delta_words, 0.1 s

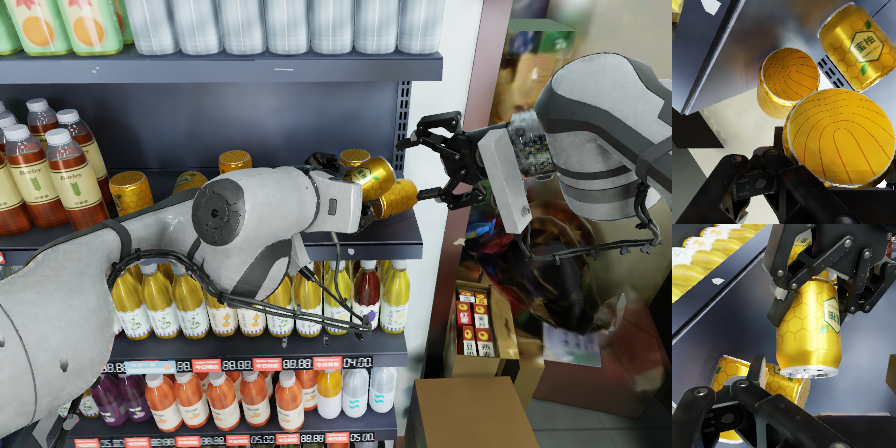R 114 321 609, -80 44 40, -43 -90 14, 88. L 41 371 643, 48 37 80, -53 -60 60, 65. Camera 474, 0 57 82, 100 0 0

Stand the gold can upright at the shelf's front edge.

R left 3 down 6 away 5 tipnear 1 L left 1 up 1 near 10 tipaway 1 cw 1 tipright 1 close 40
